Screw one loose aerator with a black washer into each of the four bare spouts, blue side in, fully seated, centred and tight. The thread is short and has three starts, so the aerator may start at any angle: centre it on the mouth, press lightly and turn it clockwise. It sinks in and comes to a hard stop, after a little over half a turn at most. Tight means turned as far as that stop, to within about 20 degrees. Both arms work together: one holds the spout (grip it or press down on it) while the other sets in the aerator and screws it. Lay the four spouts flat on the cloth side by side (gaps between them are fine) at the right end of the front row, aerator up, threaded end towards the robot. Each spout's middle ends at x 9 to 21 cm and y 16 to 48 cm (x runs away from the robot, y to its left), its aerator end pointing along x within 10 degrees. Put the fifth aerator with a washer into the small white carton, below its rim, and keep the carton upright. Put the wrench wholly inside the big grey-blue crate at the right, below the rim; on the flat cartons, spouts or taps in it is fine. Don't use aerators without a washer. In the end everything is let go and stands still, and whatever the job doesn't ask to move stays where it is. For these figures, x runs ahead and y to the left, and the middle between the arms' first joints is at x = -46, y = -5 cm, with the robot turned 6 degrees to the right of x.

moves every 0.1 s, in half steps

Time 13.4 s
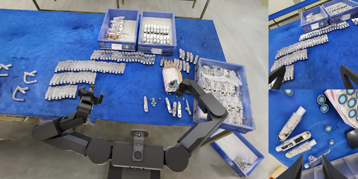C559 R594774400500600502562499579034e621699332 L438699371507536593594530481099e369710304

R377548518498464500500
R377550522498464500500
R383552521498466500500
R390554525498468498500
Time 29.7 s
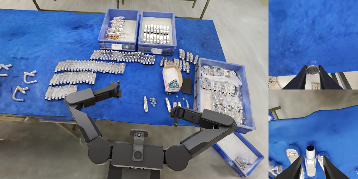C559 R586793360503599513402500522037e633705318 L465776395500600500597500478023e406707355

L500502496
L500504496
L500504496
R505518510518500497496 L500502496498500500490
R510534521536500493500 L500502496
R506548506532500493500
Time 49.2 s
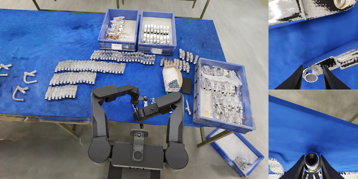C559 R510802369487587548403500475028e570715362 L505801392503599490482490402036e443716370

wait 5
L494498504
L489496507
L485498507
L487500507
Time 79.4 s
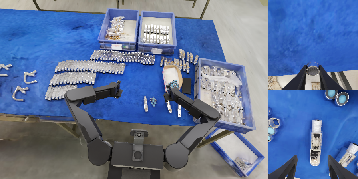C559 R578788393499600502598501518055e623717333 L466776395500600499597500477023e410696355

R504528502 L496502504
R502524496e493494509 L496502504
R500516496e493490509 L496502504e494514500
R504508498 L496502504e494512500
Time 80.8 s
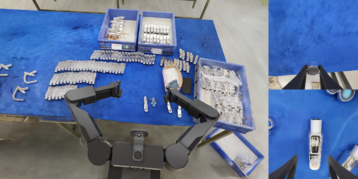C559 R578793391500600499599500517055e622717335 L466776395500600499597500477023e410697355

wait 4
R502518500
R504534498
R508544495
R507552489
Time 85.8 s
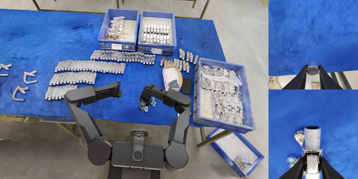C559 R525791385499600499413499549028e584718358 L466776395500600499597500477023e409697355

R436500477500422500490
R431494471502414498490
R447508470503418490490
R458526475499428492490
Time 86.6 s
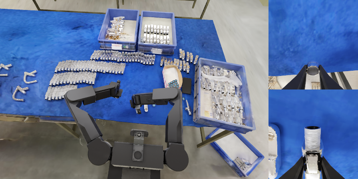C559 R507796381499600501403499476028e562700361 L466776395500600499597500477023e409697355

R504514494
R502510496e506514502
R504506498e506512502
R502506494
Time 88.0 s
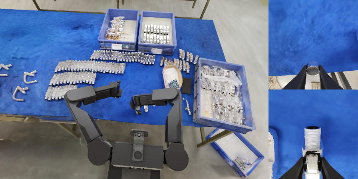C559 R507799380500600499403499475028e562703362 L466776395500600499597500478023e409697355

R504522500
R504518506e508528503
R503516508e508528503
R500516500
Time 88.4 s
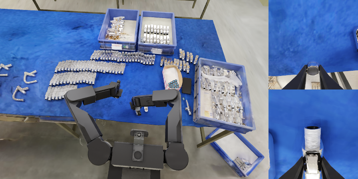C559 R507802380500600500403499475028e563708362 L466776395500600499597500478023e409697355

R502508502
R500502506
R502500506
R503498508502500500515
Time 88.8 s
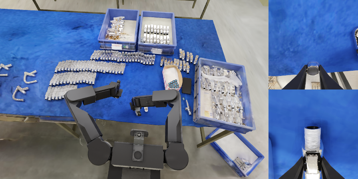C559 R507803379500600499403499475029e563709362 L466776395500600499597500478022e409697355

R502498506502500500515
R502500506502500500511
R502500504
R504500506
R504500506
R507496491520500504500
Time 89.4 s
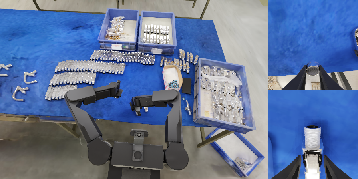C559 R507802382499600504403500476041e564710362 L466776395500600499597500478022e410697355

R512492475541500509500
R509498437537496513500 L512506499500498500490
R501512416531492514500 L526510500498496500490
R498516424529492512500 L564522499494490498490
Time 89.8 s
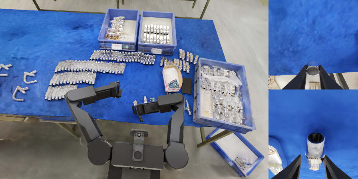C559 R510801377494593537402502478041e574720361 L467777395500600498599500483022e412700357

R499512436527492512500 L596530500494488498490e572548548
R496510456519494509500e519558490 L616534499492490499490e584562551
R497508466509496507500e509530493 L610536497492486497490
R499502486 L605532504494484496490
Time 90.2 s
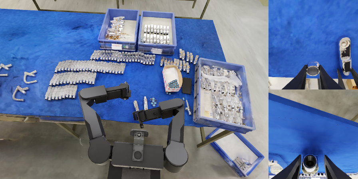C559 R510803370488587548403500476041e578733359 L486784395500600493600499495022e426710365

R502500494 L605530504492484497490
R502500496 L584534501494490498490
R502502494 L564538499496494498490e555552514
R502502494498498498493e492476505 L538534497e531546508
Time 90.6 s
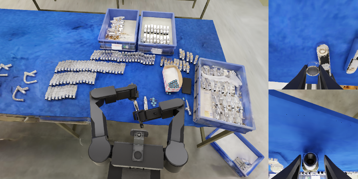C559 R510803369487587548403499476040e578732359 L500791396502600491600498502022e439718370

R502502494500498498493e491470507 L528532496
R505496508506498498486 L520518494
R498498500500498500486 L520508496
R500502498498498498486 L516502497
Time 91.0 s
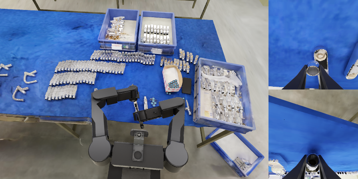C559 R510803369487587548403499476021e578729360 L501795396502599490600498503022e440722370

R500502500500500498487e490484505 L512500497
R500500500502500498488 L512500497
R500502502502498498489 L512498497
R498502502500498498493 L512498497
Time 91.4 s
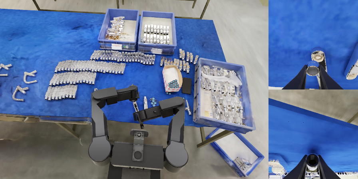C559 R510803369487587548403498476020e577728360 L501795396502599490600498503022e440722370

R500502502500498498493 L512498497
R498502502502498498493 L512498497
L512498497
L510498497
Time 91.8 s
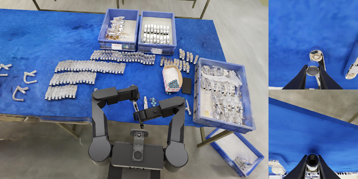C559 R510803369487587548403499476021e577727360 L502795395502599490600498503022e441722370

L506500500
hold
hold
hold
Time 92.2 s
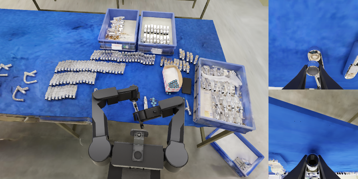C559 R510803369487587548403499475021e577727360 L502795395502599490600498502022e441722370

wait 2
R502500500 L500500496
L498500494
L499502492
Re492474503 L497502490
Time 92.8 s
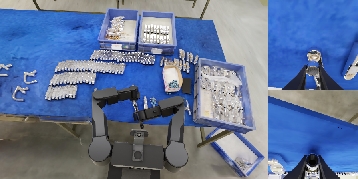C559 R510803369486586549403499475021e576727361 L502795396502599490600498503022e441722370

Re492474503 L497502492
R504498502 L497500492
L498500494
L498500494
L498500494
L498500494
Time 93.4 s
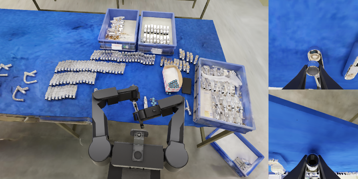C559 R510803369487587548403500475021e575724361 L502795395502599490600498503022e441722370

L498500494
L500500496
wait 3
L502506500
L508512499
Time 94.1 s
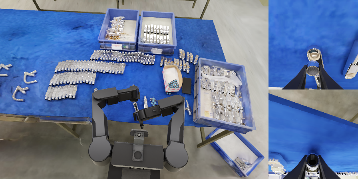C559 R510803369487587548403500475021e575724361 L503795394502599490600498502022e441723370

L506516502
L502516504
L504512506
L502512506
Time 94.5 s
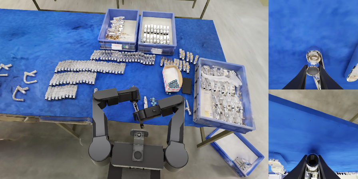C559 R510803369487587548403500475021e575724361 L503798394503599489600497502022e441725370

L502514504
L502518502
L502516500
L502514498
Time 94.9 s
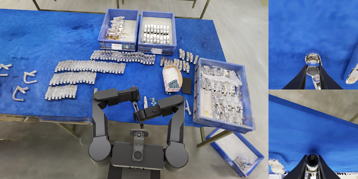C559 R510803369487587548403500475021e575724361 L504798395504600491600497502022e442726370

L500512496
L500512496
L500512496
L500512496
L500512496
L500510496
L500508496
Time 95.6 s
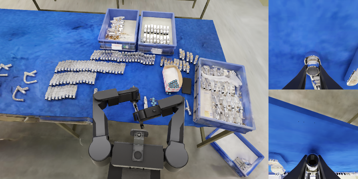C559 R510803368487587548403500474021e575724361 L503800395503599490600497503022e442726370

hold
hold
hold
R500500500500502500506 L502502500500506500506
L502502500500512500500
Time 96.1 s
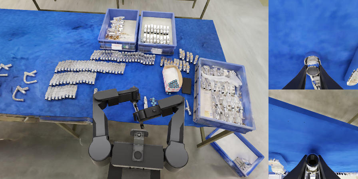C559 R510803368488587548403500475021e575724361 L504800395504599490600496501023e442726370

Re492480503 L498502500502522500500
Re488472503 L496502500502528500500
L494504500502532498500
L492504501502536498500
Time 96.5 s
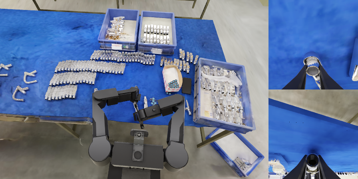C559 R511803368487587548403499476021e574721361 L504800395504599489598494480023e441723370

L490506499504544498500
Re486476503 L490506499504552498500
Re484472503 L490506499504552498500
L490508499502552498500
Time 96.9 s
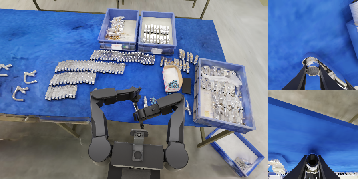C559 R511803369488587548403500476021e573718362 L504800395503599490583492445023e439720370

R500502496 L490508499502550498500
L490508499502550498500
R498502498 L490508499502550496500
L490506501500550496500
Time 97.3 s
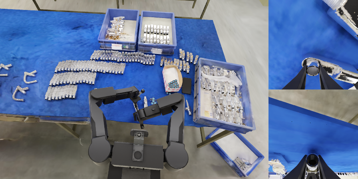C559 R511803369488587548403500476021e572718362 L504800395503599490556490417023e438718369

R498502496 L490506501500550498500
R496500496e492488501 L492504501502550498500
Re492488501 L492504501502550498500
L494502504502550498500
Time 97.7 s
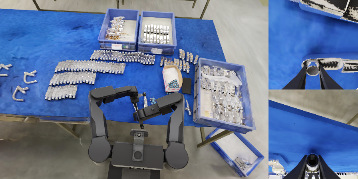C559 R510803368488587548403499476021e571717362 L503801395503599490520489403023e439717370

L496502504502550498500
L496502506504550496500
L498502504504550496500
L500502502502550496500
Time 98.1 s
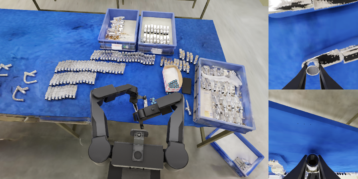C559 R510803368487587548403499475021e571717362 L503801395503600490481491402023e442717370

L502502502502552496500
L502502502500550496500
L504500502500540496500
L504500502500532496500
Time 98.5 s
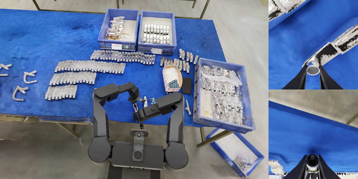C559 R510803368487587548403499475021e571717362 L503801395502600491448493415023e445717371

L504498502500516496500
L504498502
hold
L504500502
L504498502
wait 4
L498496498
L494496496
L492496497
L496494500
L496494498
L496494500
L500498500
L502500502
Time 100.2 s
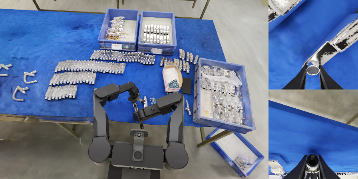C559 R510803368487587548403499476021e571717362 L503801395502600491444493417023e446717371

L502500502500500500514
L500500500500500500513
L500500500500500500510
hold
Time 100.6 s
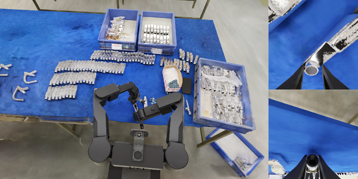C559 R510803368487587548403499476021e571717362 L503801395502599490444493417034e446717371

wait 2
L502498500500474502500
L504496500498450504500
L488498501501448510500
L488498499501446508500
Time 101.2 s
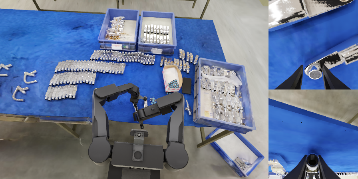C559 R510803368488587548403500476021e571717362 L505801396503600491478491403035e445717371

L488498495499446508500
L489498493497448508500
L491496493498472504500
L493496491
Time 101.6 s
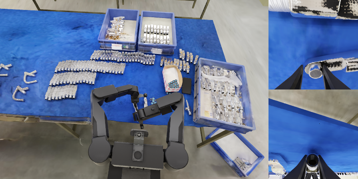C559 R510803368488587548403500476021e571717362 L505801396502600491508491401035e443716370

L493496491
L493498491
L493496493
L493496493
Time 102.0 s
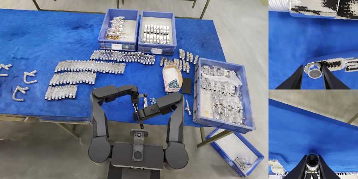C559 R510803368488587548403500476021e571717362 L505801396502600491508490401035e442716370

L494496494
L494496494
L494498494
L494498494
L494496494
L493496493
L494498494
L498496494500502500495
L501496492500502500495
L502496494500502500492
L500496494500502500495
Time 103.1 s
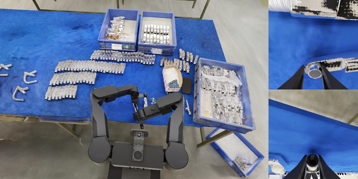C559 R510803368488587548403500476021e571717362 L505801396502600491509491401031e442716370

L495496492500504500492
L497496492498504500495
L497496492498504500495
L497498492500512500506
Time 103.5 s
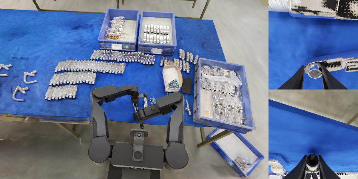C559 R510803368487587548403500475021e571717362 L505801396502600491507490401030e442716370

L497500492500518498500
L498500494500530498500
L496500494500542498500
L498500494502544498500
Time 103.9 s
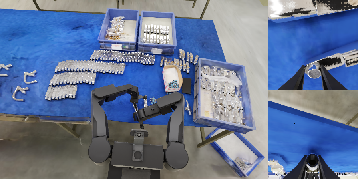C559 R510803368487587548403499475021e571717362 L505801395503599490487491401029e443716370

L498500496502544498500
L498500496502544498500
L498500496500544498506
L498500496500536498500
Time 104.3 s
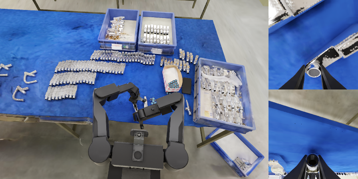C559 R510803368487587548403499475021e571717362 L504801395502600491453493412027e446716371

L500500496500528498500
L502502494500514498506
L504502496
L502502494
